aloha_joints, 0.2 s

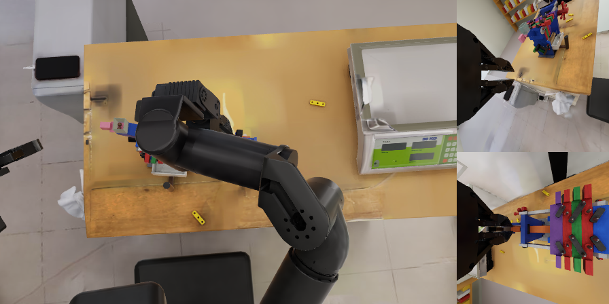R joints -132 -25 120 -106 -29 75 88, 444 -193 199, -6 -34 -94, 99 -13 -1, 10. L joints -118 84 -97 -118 -12 -39 -61, 438 254 220, 49 -31 -82, -11 91 -41, 21. Camera 206 -187 1113, 21 -1 -98, -6 -100 0
[-2.054, 1.461, -1.699, -2.057, -0.202, -0.675, -1.056, 0.20, -2.308, -0.429, 2.099, -1.847, -0.498, 1.311, 1.530, 0.10]

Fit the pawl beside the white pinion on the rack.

[-2.054, 1.461, -1.699, -2.057, -0.202, -0.675, -1.056, 0.20, -2.335, -0.237, 2.224, -1.772, -0.525, 1.316, 1.557, 0.00]
